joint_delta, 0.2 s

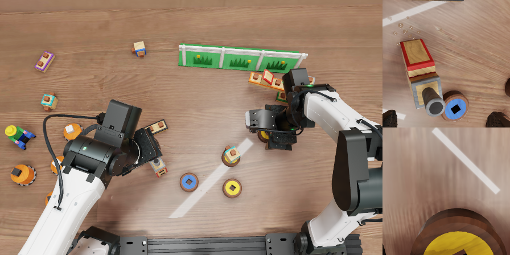R joints 3 106 61 -48 -17 -84, 305 -187 20, -2 25 -97, 100 -4 -3, 78. L joints -21 65 55 -60 7 -46, 223 140 165, 28 -26 -92, 35 -87 35, 57. Camera 20 38 903, 33 -1 -94, -2 -100 0

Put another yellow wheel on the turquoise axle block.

R493494503504498502493 L500500500500500500501
